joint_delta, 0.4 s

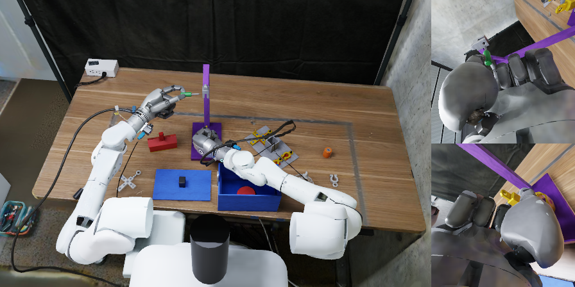R joints -22 -33 -69 -96 -142 10 3, 591 95 92, 92 2 -38, 2 -100 -2, 32, tips 10 -139 239, 14 -183 242, 17 -136 140, 37 -141 133, 51 -143 120. L joints 58 35 0 -104 -36 4 -21, 569 172 325, 14 -98 16, 94 8 -33, 13, tips -33 151 235, -32 172 236, -8 145 143, 13 145 141, 30 153 122. Camera -339 -14 1292, 59 5 -81, 9 -100 1

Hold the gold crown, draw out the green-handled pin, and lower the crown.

R551512549480663666480502t500499500i500501500 L500500500500500500500487t500500500i500500500r500500500
